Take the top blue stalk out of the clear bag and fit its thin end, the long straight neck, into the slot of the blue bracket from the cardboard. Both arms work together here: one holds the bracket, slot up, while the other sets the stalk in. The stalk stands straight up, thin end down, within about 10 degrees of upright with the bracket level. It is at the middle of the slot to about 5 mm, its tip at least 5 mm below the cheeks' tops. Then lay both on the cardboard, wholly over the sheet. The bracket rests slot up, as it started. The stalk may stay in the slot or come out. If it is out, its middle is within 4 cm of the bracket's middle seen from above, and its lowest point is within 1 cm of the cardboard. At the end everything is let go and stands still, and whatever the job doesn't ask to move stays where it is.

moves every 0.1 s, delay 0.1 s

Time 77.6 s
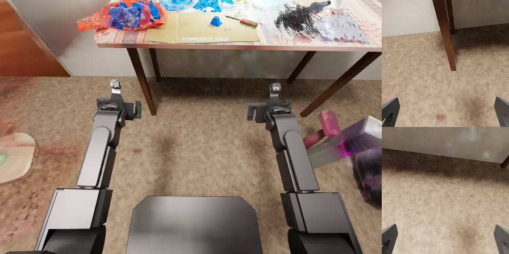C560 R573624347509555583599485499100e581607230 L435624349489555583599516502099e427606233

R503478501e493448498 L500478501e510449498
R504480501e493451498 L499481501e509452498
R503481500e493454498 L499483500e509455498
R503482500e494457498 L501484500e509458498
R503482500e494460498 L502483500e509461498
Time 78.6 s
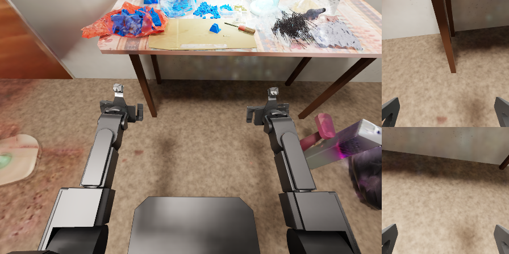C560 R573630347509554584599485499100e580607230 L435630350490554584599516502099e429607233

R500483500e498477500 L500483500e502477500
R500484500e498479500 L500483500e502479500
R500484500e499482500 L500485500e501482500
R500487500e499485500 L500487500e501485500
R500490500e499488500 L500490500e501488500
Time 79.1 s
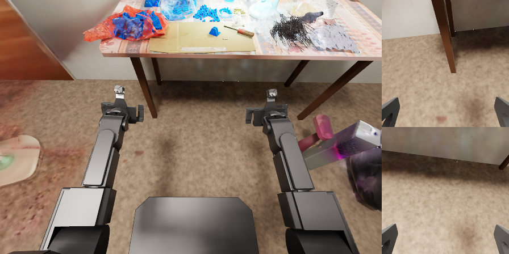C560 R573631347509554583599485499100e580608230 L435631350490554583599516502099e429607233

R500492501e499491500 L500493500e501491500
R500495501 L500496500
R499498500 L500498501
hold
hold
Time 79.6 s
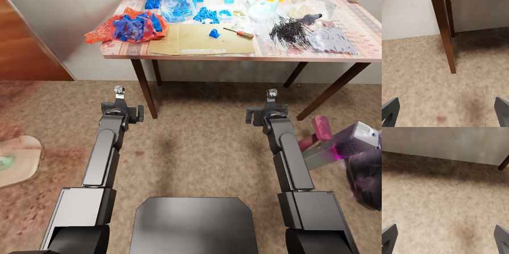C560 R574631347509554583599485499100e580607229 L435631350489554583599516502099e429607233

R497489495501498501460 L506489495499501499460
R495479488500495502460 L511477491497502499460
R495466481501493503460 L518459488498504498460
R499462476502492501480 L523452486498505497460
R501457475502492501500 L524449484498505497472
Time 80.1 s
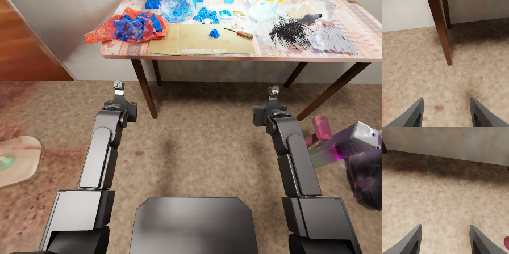C560 R569620340498557582599490510044e583606225 L440620343494565576599513497026e430607233

R497455475502492502500 L526448484498505497489
R496453476503491502500 L527447485498505497500
R496454474502491502500 L530446485498506496500
R498455474502491501500 L529442488500506497500
R494454474502491502500 L528442488500506497500
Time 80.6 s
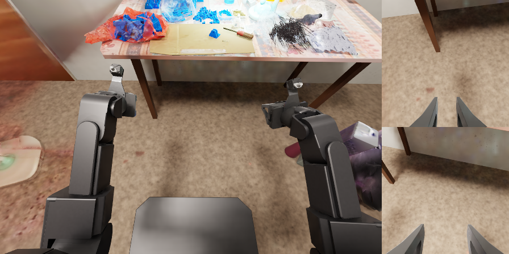C560 R565600328481556580597497525044e592603219 L451599333502575566599507490019e422601242

R495455474502491501500 L529445487499506496500
R494455474503491501500 L527445487499506497500
R496457473502491501500 L519446485499509504500e355353606
R494457473502491502500 L512450478495508507500e395326610
R498473484502495500500 L510469478495506505500e448374573
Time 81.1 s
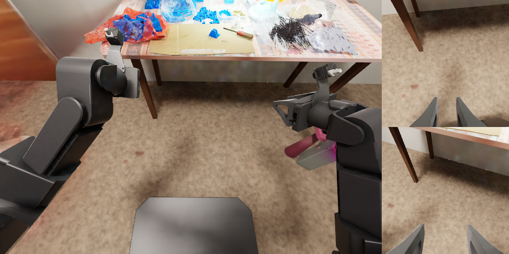C560 R562582316466555576592502539044e598600217 L463578330514576563599496484019e401580264

R500487495502498499500 L499486482497503506500e474423537
R501497500 L490496492501502507500
R501498500 L501504495
L503503496
L503502497
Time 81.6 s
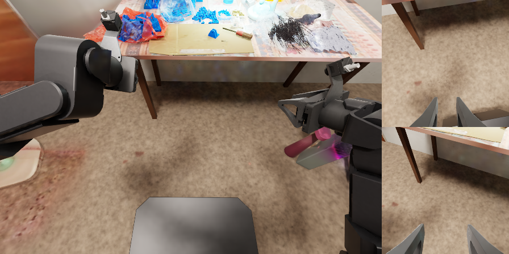C560 R561579314465554577591501540044e600599217 L462573326511578562598500482019e391554279

L503502497
L502502497
L502502498
hold
hold
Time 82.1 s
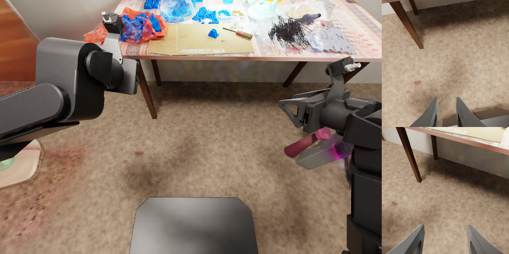C560 R562579314465554576591501541044e601598218 L463574326511578561598500481019e391555279

B505500500
B510501500
B514501500
B518501500
B519501500
B520501500
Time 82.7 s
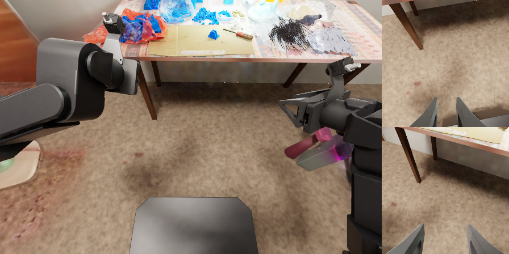C560 R562579314465554576591501541044e601598217 L463574326511578561598500481019e391555279

B520502500
B520502500
B520502500
B520502500
B520502500
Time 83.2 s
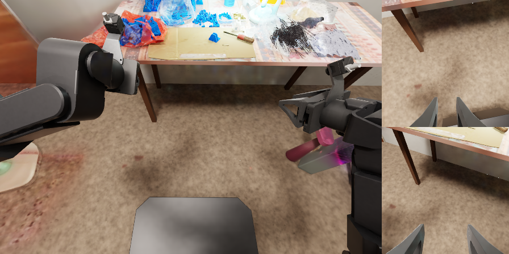C560 R562579314465554576591501541044e601598217 L463574326511578561598500481019e391555279

B519502500
B519502500
B519501500
B520501500
B520501500
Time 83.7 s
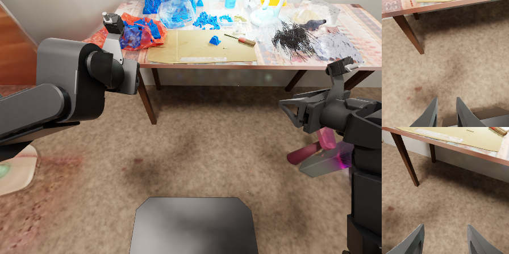C560 R562579314465554576591501541044e601598217 L463574326511578561598500481019e391555279

B520502500
B520502500
B520502500
B520502500
B520502500
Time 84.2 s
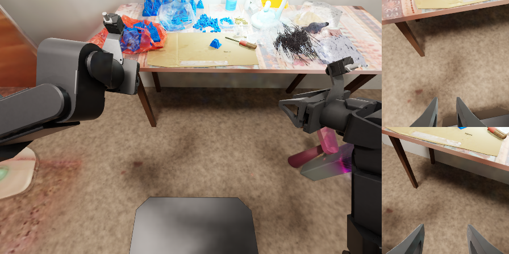C560 R562579314465554576591501541044e601598217 L463574326511578561598500481019e391555279

B519502500
B519502500
B519501500
B519501500
B520501500
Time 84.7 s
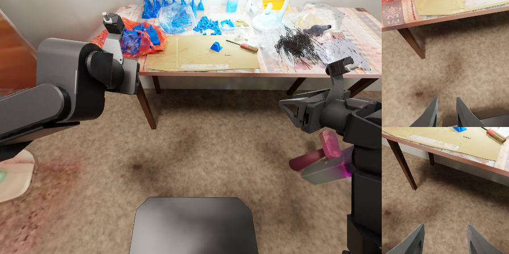C560 R562579314465554576591501541044e601598217 L463574326511578561598500481019e391555279

B520502500
B520502500
B520502500
B520502500
B520502500
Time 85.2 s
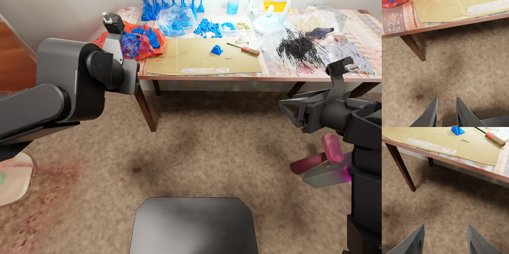C560 R562579314465554576591501541044e601598217 L463574326511578561598500481019e391555279

B520502500
B520502500
B519501500
B519501500
B519501500
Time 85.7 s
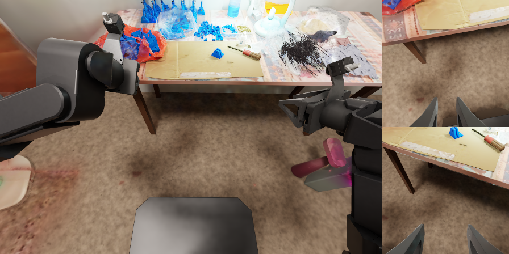C560 R562579314465554576591501541044e601598217 L463574326511578561598500481019e391555279

B520502500
B520502500
B520502500
B520502500
B520502500
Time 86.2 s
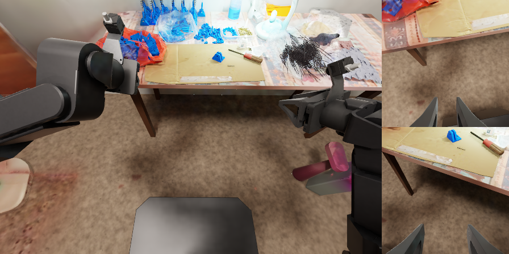C560 R562579314465554576591501541044e601598217 L463574326511578561598500481019e391555279

B520502500
B520502500
B519501500
B519501500
B519501500
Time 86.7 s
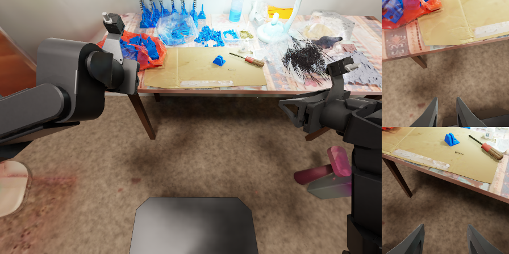C560 R562579314465554576591501541044e601598217 L463574326511578561598500481019e391555279

B520502500
B520502500
B520502500
B520502500
B520502500
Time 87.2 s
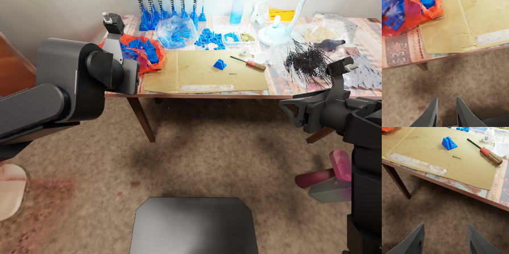C560 R562579314465554576591501541044e601598217 L463574326511578561598500481019e391555279

B520502500
B520502500
B519502500
B519501500
B519501500
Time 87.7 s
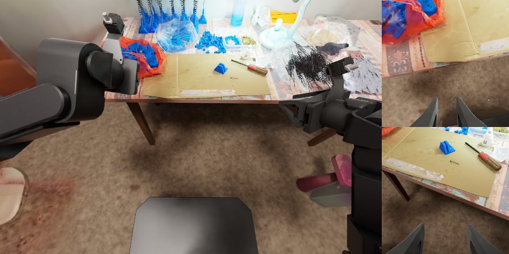C560 R562579314465554576591501541044e601598217 L463574326511578561598500481019e391555279

B520501500
B520502500
B520502500
B520502500
B520502500
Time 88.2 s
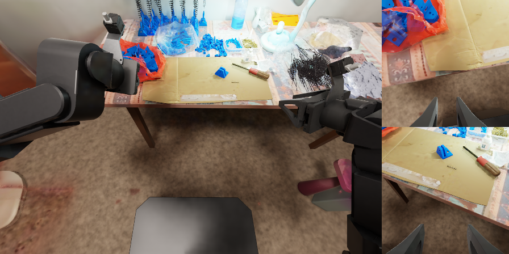C560 R562579314465554576591501541044e601598217 L463574326511578561598500481019e391555279

B520502500
B520502500
B520502500
B519501500
B519501500
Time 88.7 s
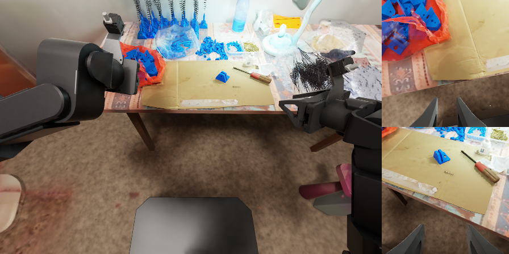C560 R562579314465554576591501541044e601598217 L463574326511578561598500481019e391555279

B519501500
B520502500
B520502500
B520502500
B520502500
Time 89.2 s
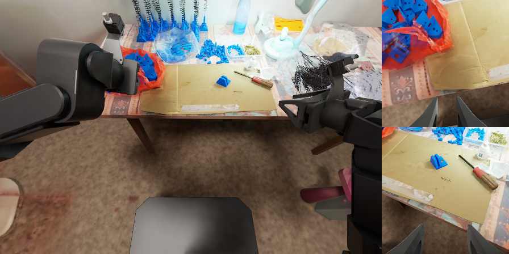C560 R562579314465554576591501541044e601598217 L463574326511578561598500481019e391555279

B520502500
B520502500
B519502500
B519502500
B519501500
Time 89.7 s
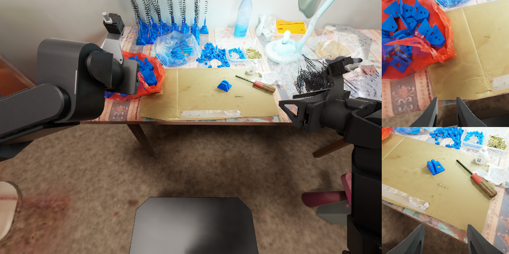C560 R562579314465554576591501541044e601598217 L463574326511578561598500481019e391555279

B520501500
B520501500
B520502500
B520502500
B520502500
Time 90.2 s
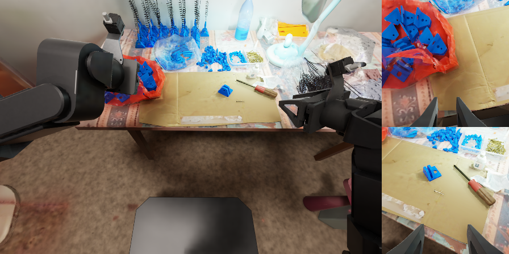C560 R562579314465554576591501541044e601598217 L463574326511578561598500481019e391555279

B520502500
B520502500
B519502500
B519502500
B519501500
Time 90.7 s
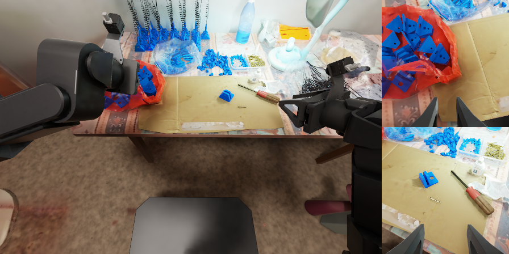C560 R562579314465554576591501541044e601598217 L463574326511578561598500481019e391555279

B520501500
B520501500
B520502500
B520502500
B520502500
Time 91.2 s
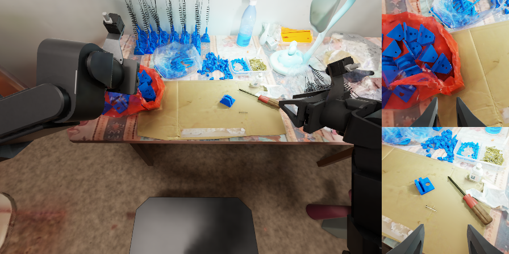C560 R562579314465554576591501541044e601598217 L463574326511578561598500481019e391555279

B520502500
B520502500
B519502500
B519502500
B514501500
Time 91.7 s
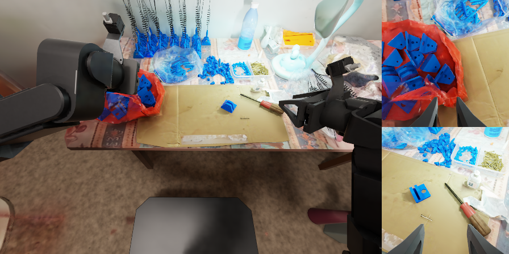C560 R562579314465554576591501541044e601598217 L463574326511578561598500481019e391555278

B510501500
B505501500
hold
hold
hold
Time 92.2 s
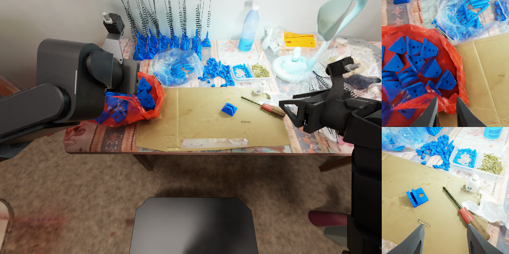C560 R562579314465554576591501541044e601598217 L464575326511579560598500481019e393554281

L506502513497498500500
L513505526494495501500
L512503525496496500500e517482527
L509499528498496502500
L508503531495494502500
L515504539494493501500
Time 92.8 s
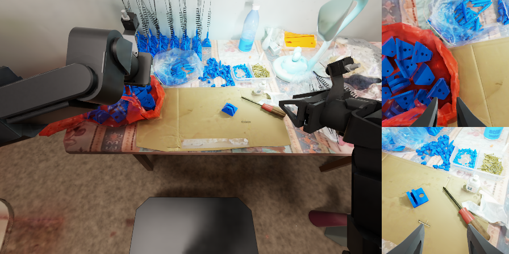C560 R562579314465554576591501541044e601598217 L469578335508584553599499487019e399550289

L511501527496495500500e518482522
L507500527497494501500e516478521
L507500532496494503500
L514504538494493502500
L511501527496495501500
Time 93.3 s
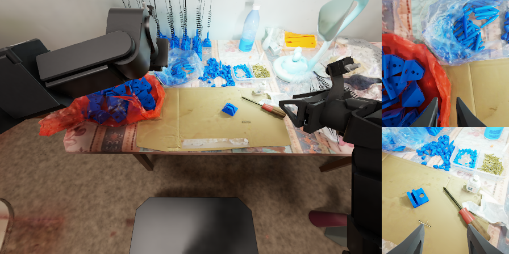C560 R562579314465554576591501541044e601598217 L477581348503589545600499495019e410545299

L507504527496495501500e518485514
L507511530495495500500e520485514
L508510535496495502500
L508508523495496501500
L503508520497497501500
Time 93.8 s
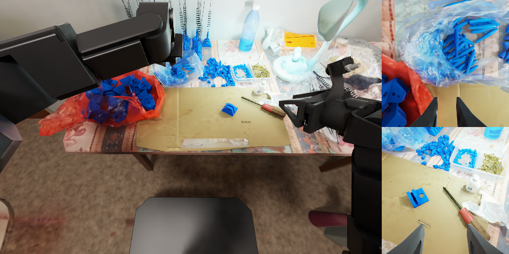C560 R562579314465554576591501541044e601598217 L483588360500593536600500500019e421543305

L501509517497498500500e511490507
L501509516497497500500e511488507
L499503516
L502502513499499501500
L502503509
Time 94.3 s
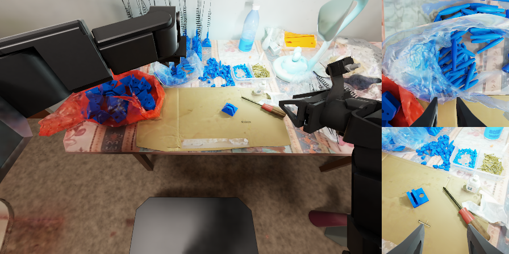C560 R562579314465554576591501541044e601598217 L484593364499595531600500500019e426541307

L501502509
L501502508499499500500e506490504
L502503507498499499500e506490505
L499499511
L500496509
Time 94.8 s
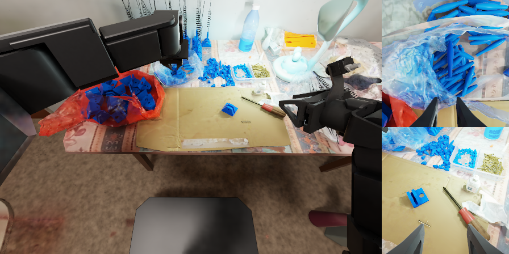C560 R562579314465554576591501541044e601598217 L485597366500596528600500501019e428541308

L500496506
L500495504
L500495504
L500495504
L500495504
L500495503
L501495502
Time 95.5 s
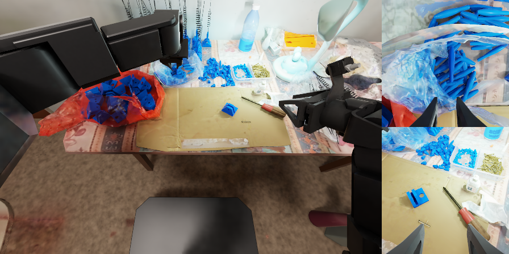C560 R562579314465554576591501541044e601598217 L485596367499596529600500501019e429540309

L500497502
hold
hold
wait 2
L502506508
L503513516
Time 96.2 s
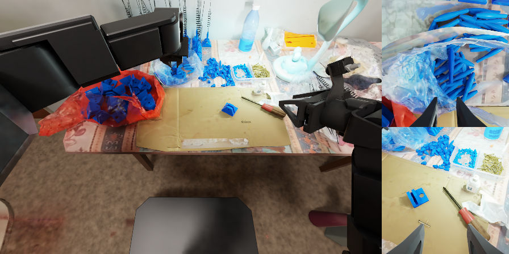C560 R562579314465554576591501541044e601598217 L486596369499595530600501500019e431540309

L503518517498499500500
L500518513
L497516509
L497517504
L499517501498500500500
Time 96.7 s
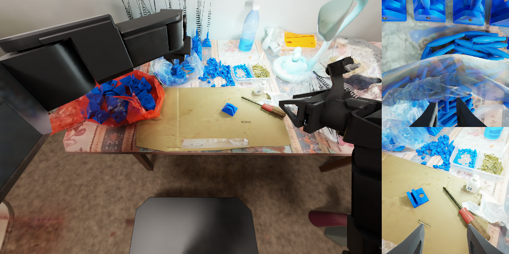C560 R562579314465554576591501541044e601598217 L487601377499595530600501500019e436541310

L501516500
L500514499
L500514499
L499514499
L500514498
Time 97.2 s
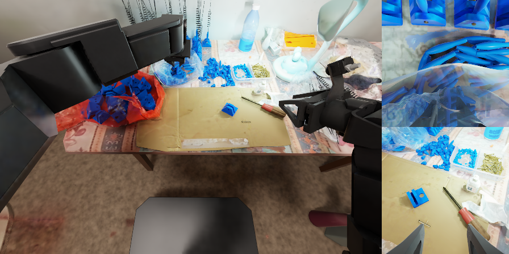C560 R562579314465554576591501541044e601598217 L487604379498595530600502499019e438543310

L500513498
L501511497
L500509496
L501507496
L501507496
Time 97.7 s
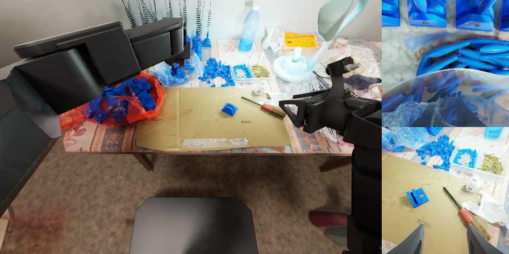C560 R562579314465554576591501541044e601598217 L486606380498595530600502500019e439544310

L501507496
L501507496
L501505497
L500502498
L500503498
L500502498
L500502498
L500502498
L500502498
L500502498
L500502498
L500502499500500500481
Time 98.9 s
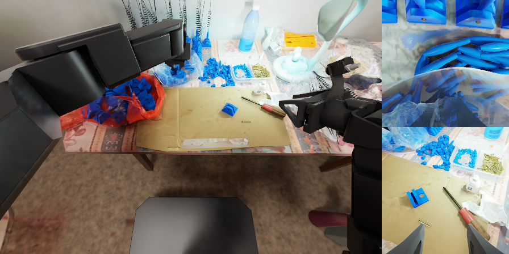C560 R562579314465554576591501541044e601598217 L487607379499596529600501500019e439544310

L500501499500500500481
L499500499500500500493
L499500499500500500494
L498501499500500500494
L498501500
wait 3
L499487492
L499474485
L501474491
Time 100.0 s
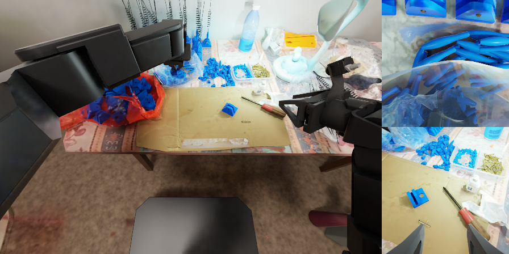C560 R562579314465554576591501541044e602598217 L487606374500597526600500502007e437544310

L501468494505504500494
Re508495499 L501460490506503499494
Re509494499 L501452488508505498494
L501463495507504498494
L505468490510507495494
